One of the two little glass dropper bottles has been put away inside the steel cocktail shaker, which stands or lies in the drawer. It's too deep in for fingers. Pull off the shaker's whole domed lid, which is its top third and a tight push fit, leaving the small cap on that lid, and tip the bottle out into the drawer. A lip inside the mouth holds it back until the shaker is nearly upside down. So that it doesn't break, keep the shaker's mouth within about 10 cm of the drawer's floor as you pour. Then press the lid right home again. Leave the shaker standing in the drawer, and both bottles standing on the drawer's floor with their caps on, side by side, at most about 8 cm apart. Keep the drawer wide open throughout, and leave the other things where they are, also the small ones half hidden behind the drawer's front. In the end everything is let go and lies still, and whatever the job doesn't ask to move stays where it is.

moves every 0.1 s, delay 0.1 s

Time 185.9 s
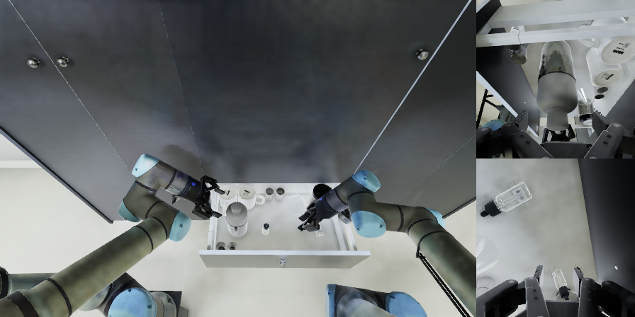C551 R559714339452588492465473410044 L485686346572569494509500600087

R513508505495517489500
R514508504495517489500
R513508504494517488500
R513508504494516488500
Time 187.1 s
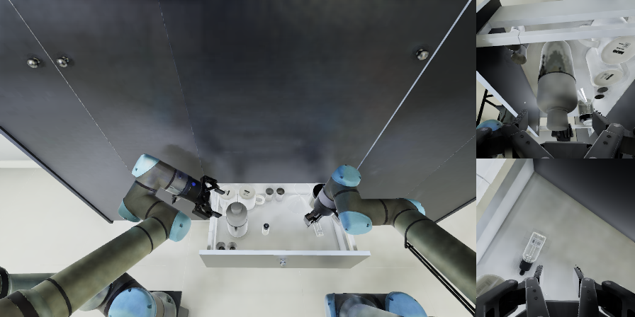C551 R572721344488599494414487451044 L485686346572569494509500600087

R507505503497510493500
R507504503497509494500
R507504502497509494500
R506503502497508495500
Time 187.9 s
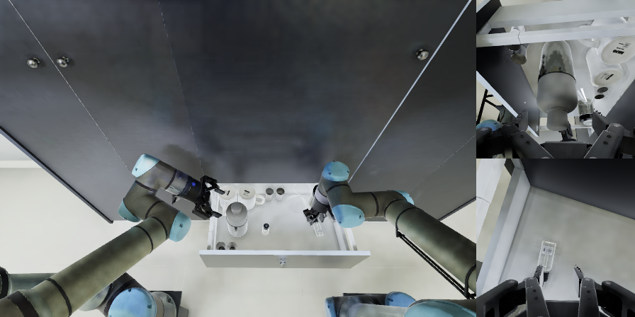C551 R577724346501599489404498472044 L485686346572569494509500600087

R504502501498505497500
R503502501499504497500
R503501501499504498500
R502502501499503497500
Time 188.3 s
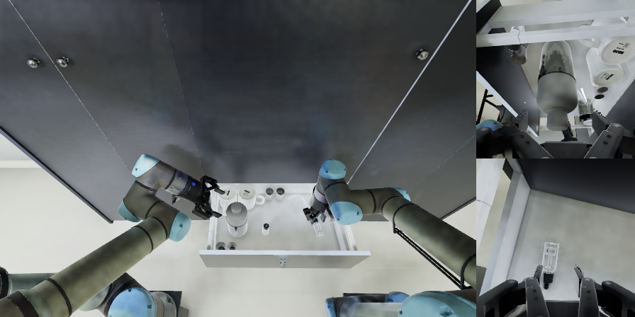C551 R579725346505599488403502478044 L485686346572569494509500600087

R502501501499503498500
R502502501499503498500
R503501500499503498500
R503502501498503497500
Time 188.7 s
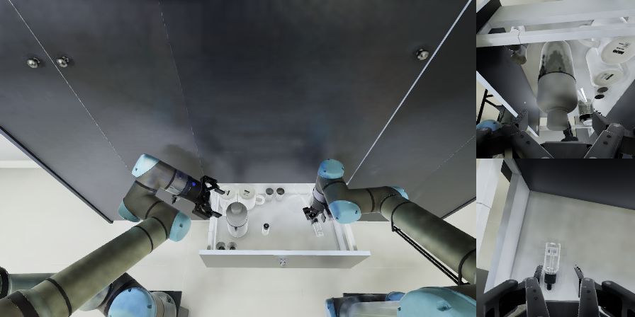C551 R579725347507599486402504482044 L485686346572569494509500600087

R502501500498503498500
R502502501499503498500
R502501501499503498500
R503501501499503497500
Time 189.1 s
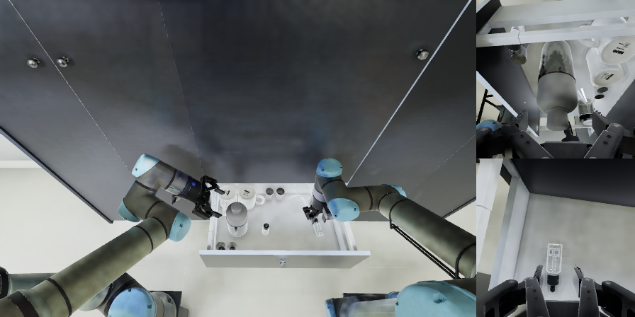C551 R580726347509598485401507485044 L485686346572569494509500600087

R502501501499503498500
R502501500
R501501501500502499500
hold
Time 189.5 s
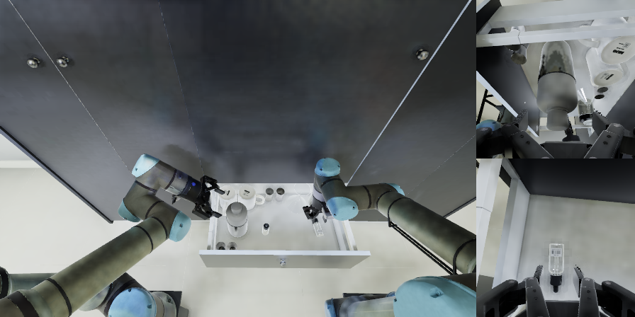C551 R581726347511598484401509488044 L485686346572569494509500600087

hold
hold
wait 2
R501506499
R502512498
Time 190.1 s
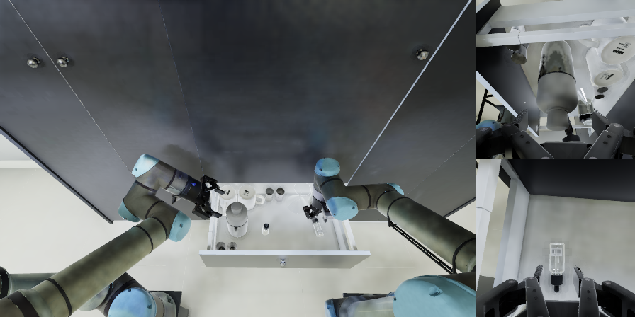C551 R581726347511598484401510489044 L485686346572569494509500600087

R502517496499500500500
R502517497
R502517497
R503517497
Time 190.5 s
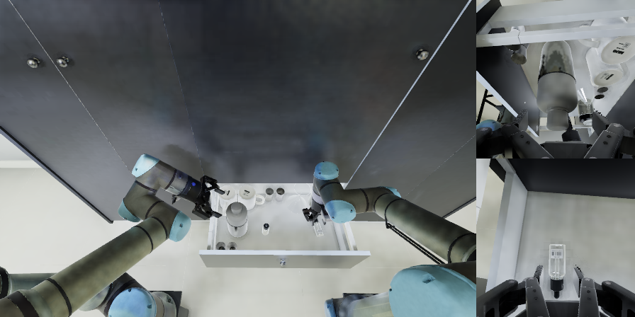C551 R582732347511598483401509489044 L485686346572569494509500600087

R503516496499500499500
R503516496
R501511497
R501509498
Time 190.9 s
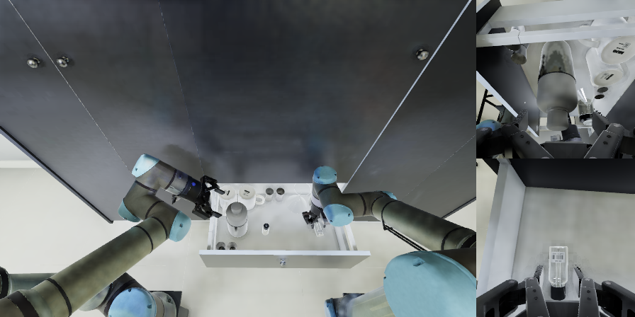C551 R583737346512598483401510489044 L485686346572569494509500600087

R501509498
R501508497
R501505498
R501501499500501500460
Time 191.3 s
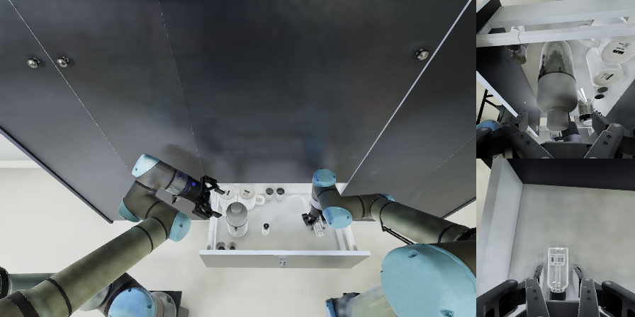C551 R583740345512598483401510489044 L485686346572569494509500600087

R501501499500501500460
R500501499500500500460
R500500499500500500470
R500500499500500500471
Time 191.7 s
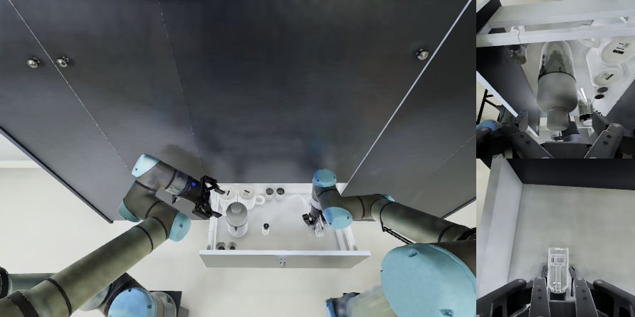C551 R583740345512598483401510489029 L485686346572569494509500600087

R500500499500500500471
R500500500500500500471
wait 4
R498492498499496500490
R496485497499492501490
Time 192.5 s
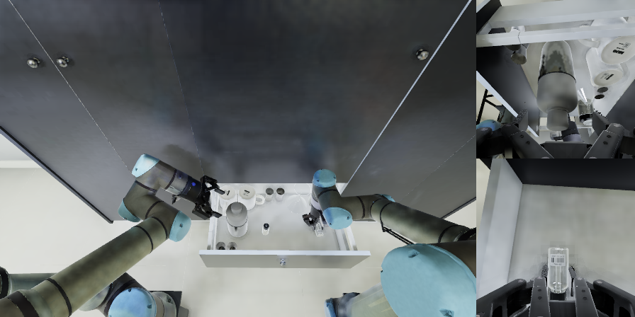C551 R583740345512598483401510489029 L485686346572569494509500600087

R491486495499484502490
R489494494499480502490
R487500492499478502490
R487500492499478502490
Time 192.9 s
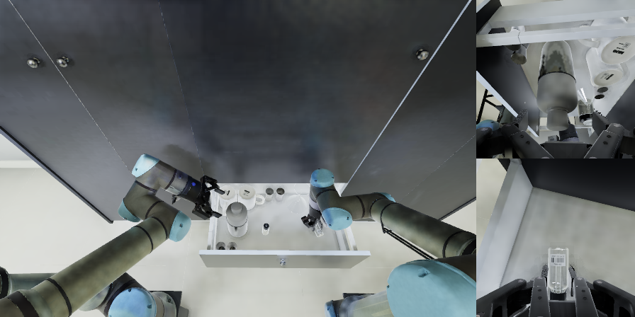C551 R580737343513598483405508470029 L485686346572569494509500600087

R487500492499478502490
R487500492499478502490
R492500495500486501490
R493500495499487501490
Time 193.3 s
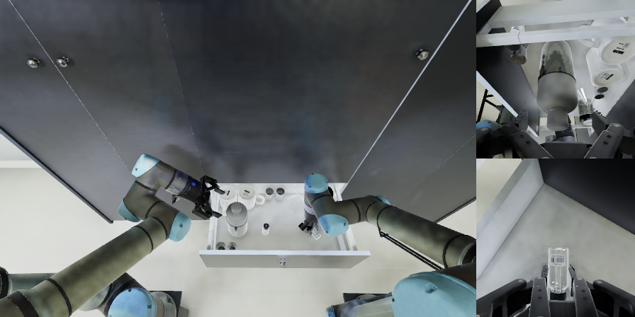C551 R575737340515598486416505445028 L485686346572569494509500600087

R492500495499486501490
R492500495499485502490
R492500495500487502490
R493500496500488501490
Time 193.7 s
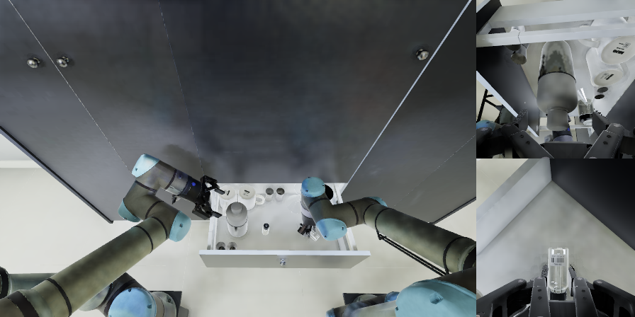C551 R573737338516598487427503432028 L485686346572569494509500600087

R492500495499487501490
R495500497499490501490
R495501496499491501490
R495501496500491501490
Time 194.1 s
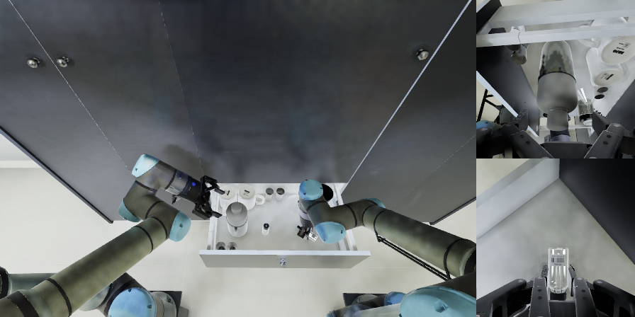C551 R571737337516598489437501422028 L485686346572569494509500600087

R494501497500491501490
R495500497500492501490
R495500497500493500490
R497502498500495500490
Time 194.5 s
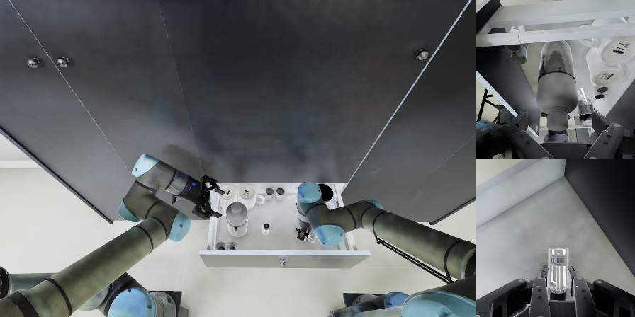C551 R569737335516598490446500416028 L485686346572569494509500600087

R499503499500497500490
R500504500
R499504500
R499504500500499500490
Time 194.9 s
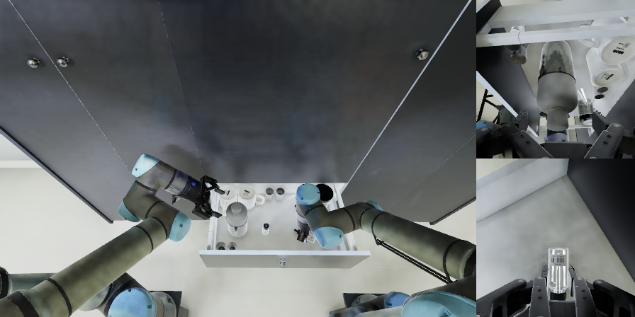C551 R568738335516598491449500414028 L485686346572569494509500600087

R499503499
R499502499
R500503499
R500503500
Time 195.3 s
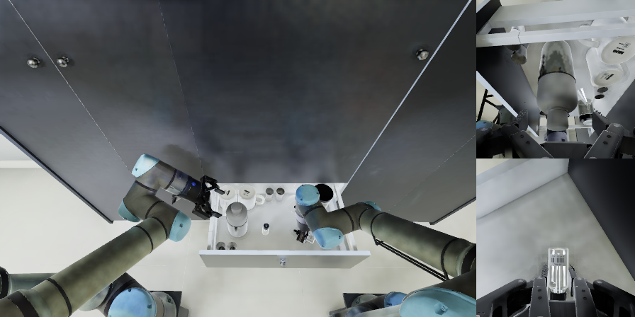C551 R568739335516598491450500414028 L485686346572569494509500600087

R500503500
R500503500
R500502500500499500517
R500501500500499500517
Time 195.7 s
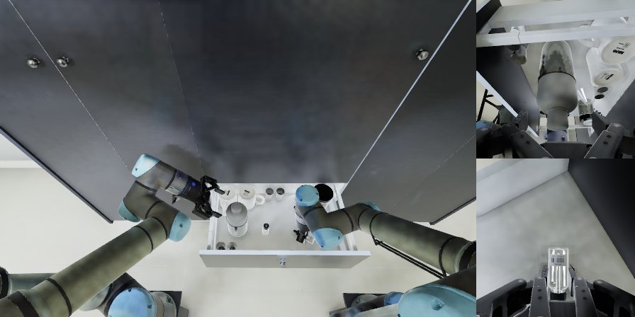C551 R568740335516598491450500414028 L485686346572569494509500600087

R500500500500499500517
R500500500500500500513
hold
hold
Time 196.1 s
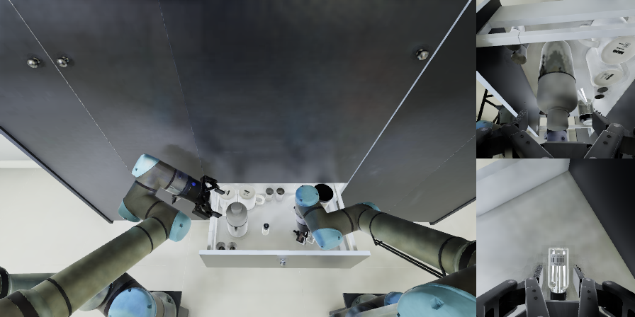C551 R568740335516598491450500413045 L485686346572569494509500600087

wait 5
R501499499496500494500
R501498499492500488500
R501498500489500483500
R500500500489500482500
R500501500490500483500
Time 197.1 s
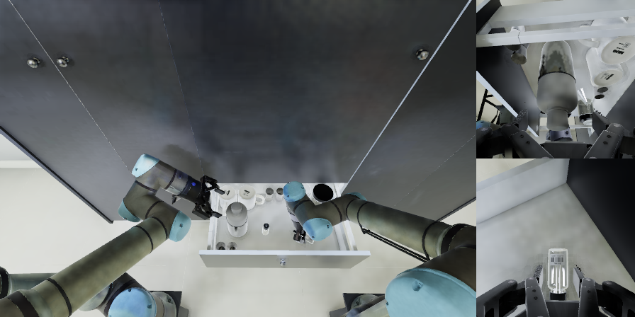C551 R568740335531593482450500413045 L485686346572569494509500600087

R500502500490500484500
R501501500494500490500
R500501500497500495500
hold
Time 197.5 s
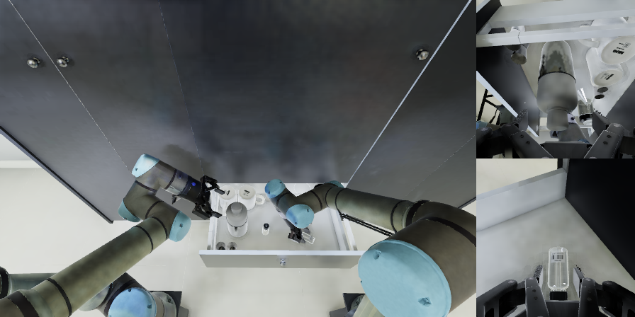C551 R568740335547584473450500413045 L485686346572569494509500600087

hold
hold
hold
R500500501500500500460
R500500500500500500460
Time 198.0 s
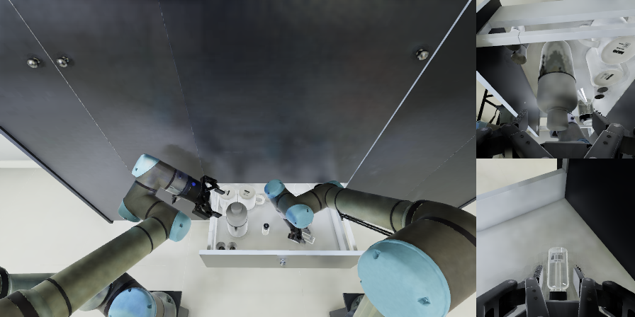C551 R568740334547584473450500413045 L485686346572569494509500600087

R500500500500500500460
R500500500500500500469
R500500500500500500471
R500500500500500500471
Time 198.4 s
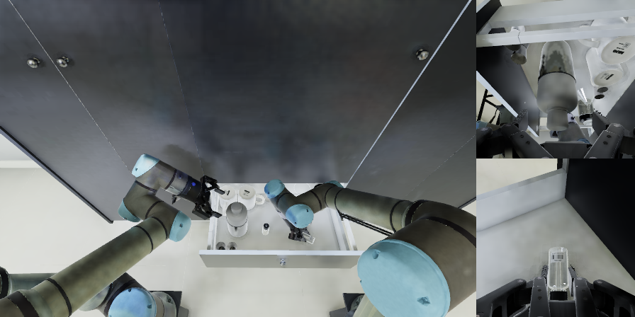C551 R568740335547584473450500413029 L485686346572569494509500600087

R500500500500500500471
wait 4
R496486501500499503490
R491472501500498507490
R486467503500497514490
R484472503499497519490
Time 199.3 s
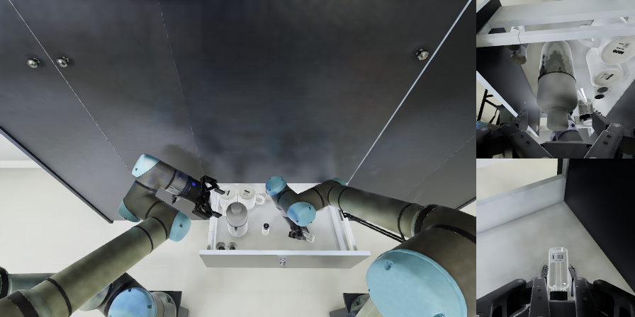C551 R566734335543586473452497412029 L485686346572569494509500600087

R485479503499497520490
R487482502499497517490
R493490500500498510490
R497495500500499504490
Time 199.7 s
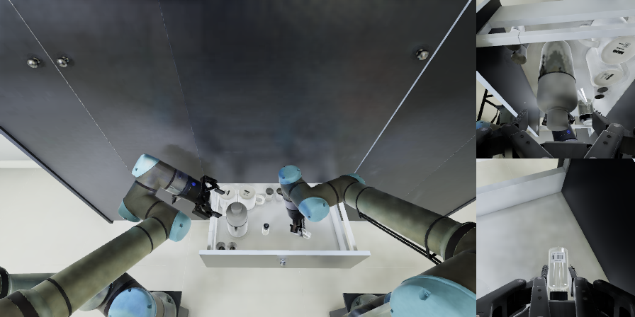C551 R561727335524593473457485411029 L485686346572569494509500600087

hold
hold
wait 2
R496500501501498506490
R492500502502497513490
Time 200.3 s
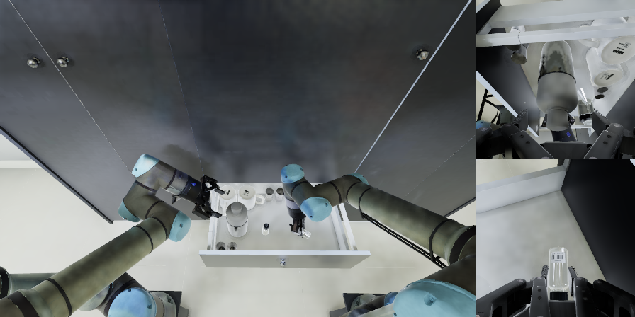C551 R561726335522594473458484411029 L485686346572569494509500600087

R488499502503495519490
R487499502504495521490
R487499502504495521490
R487499502504495522490
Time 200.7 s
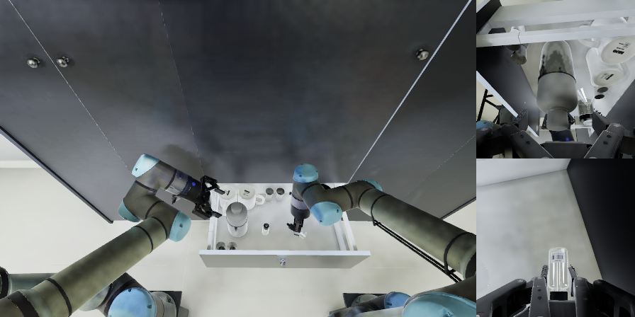C551 R556726336501597476468478408029 L485686346572569494509500600087

R487499502504495521490
R487499502505495521490
R487500503505495521490
R487500503506495521490
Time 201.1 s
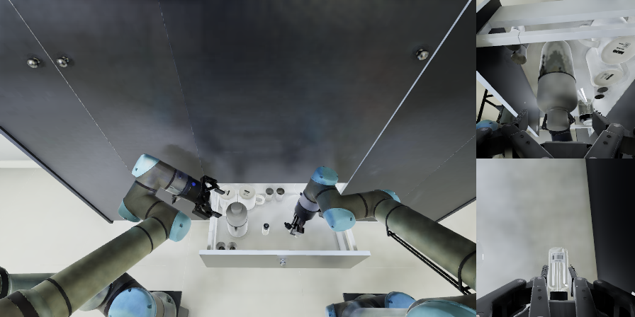C551 R551726336476595480481475405029 L485686346572569494509500600087

R488501502507495521490
R488502502507496520490
R488503502508496520490
R488503502508497520490
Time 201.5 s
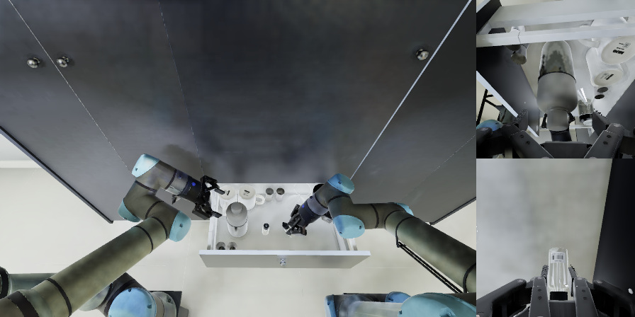C551 R547726337452587485493479403029 L485686346572569494509500600087

R488504502509497520490
R489505502509497520490
R489505502510497520490
R489504502509497520490
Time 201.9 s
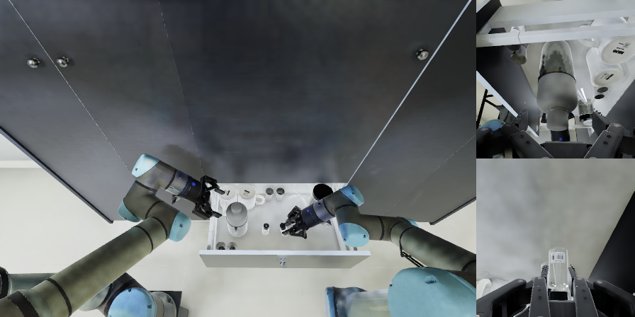C551 R542728338432573491501489401029 L485686346572569494509500600087

R489505502508497518490
R490506502507497516490
R492509501505499510490
R493511501503500504490
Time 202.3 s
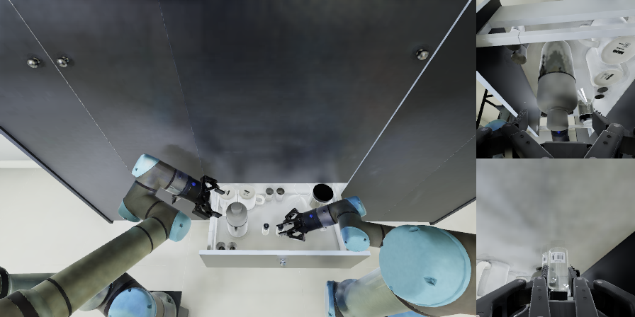C551 R538729338418556494506499400029 L485686346572569494509500600087

R496510500
R498507500
R500503500
hold
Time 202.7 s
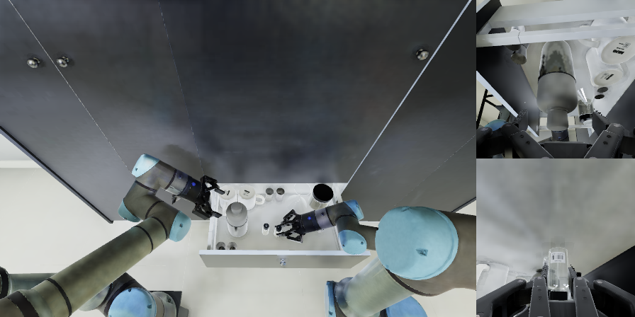C551 R537733338417555495506500400029 L485686346572569494509500600087

R500500500500500500514
R500500500500500500510
R500500499500500500510
R500500500500500500506
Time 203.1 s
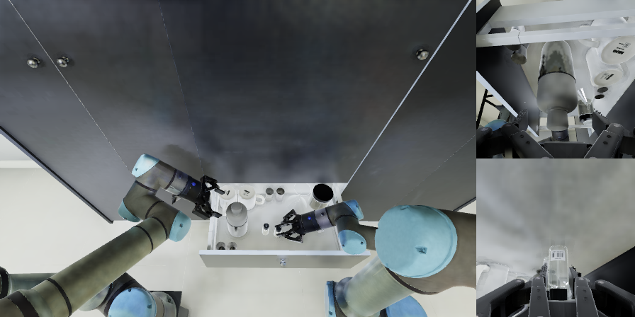C551 R537733338417555495506500400036 L485686346572569494509500600087

R500500500
hold
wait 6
R508493500
R516485500
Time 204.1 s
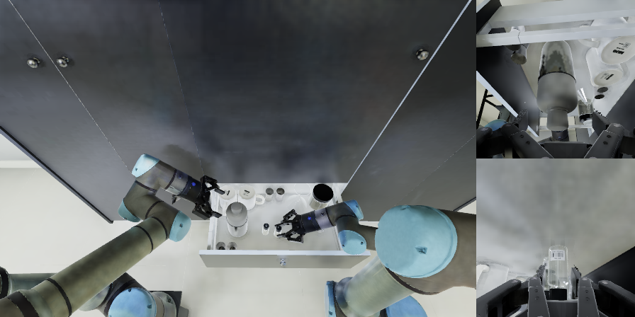C551 R537733338417555495506500400039 L485686346572569494509500600087

R521466501500500494500
R519453501500500488500
R515443501501500482500
R513442500501500480500
